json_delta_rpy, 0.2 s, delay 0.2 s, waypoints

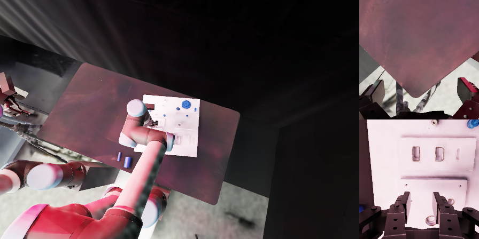R 394 -91 87, 0 1 -100, 21 -98 -1, 27. L 271 440 298, 0 0 -100, -67 -75 0, 85. Camera 216 -334 976, 29 9 -95, 30 -96 0

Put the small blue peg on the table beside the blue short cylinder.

{"right": {"position": {"x": 79.5, "y": -104.6, "z": -0.8}, "rotation": {"roll": 0.0, "pitch": -0.4, "yaw": -0.3}}, "left": {"position": {"x": 0.3, "y": 0.3, "z": 0.5}}}
